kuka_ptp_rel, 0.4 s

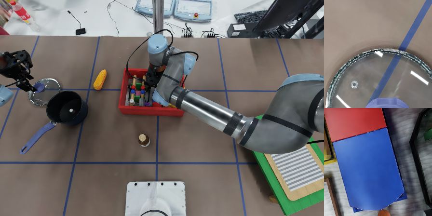R joints 39 -23 44 -73 116 -102, 619 -9 32, -1 1 -100, 31 95 0, 20. L joints -68 -103 -79 -110 -132 30, 585 633 92, 0 0 -100, -87 -49 0, 76. Camera 188 -20 788, 36 -1 -93, 0 -100 1

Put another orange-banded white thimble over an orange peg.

R: PTP_REL {A1 -0.07, A2 -0.17, A3 0.48, A4 -0.16, A5 -0.32, A6 0.15}
R: GRIP(34.8)
L: GRIP(76.3)
